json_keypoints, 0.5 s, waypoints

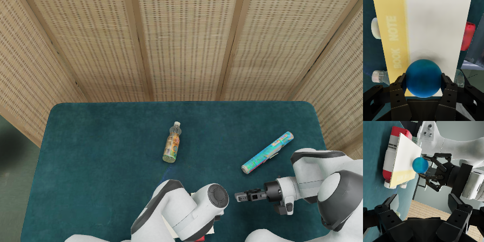R 236 -171 157, -18 97 -17, -30 11 95, 80. L 162 35 116, -7 30 -95, -98 -18 1, 51. Camera 38 29 1158, 46 3 -89, 5 -100 -1
{"right": {"points": [256.7, -287.6, 177.2, 250.3, -176.5, 109.7, 220.7, -165.7, 204.9]}, "left": {"points": [170.5, -0.7, 229.9, 127.6, 28.7, 116.1, 197.4, 41.8, 115.3]}}

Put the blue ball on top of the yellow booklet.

{"right": {"points": [257.0, -287.5, 176.9, 250.3, -176.4, 109.6, 220.8, -165.7, 205.0]}, "left": {"points": [171.2, 4.2, 224.0, 150.4, 38.6, 109.9, 180.7, 44.6, 110.3]}}
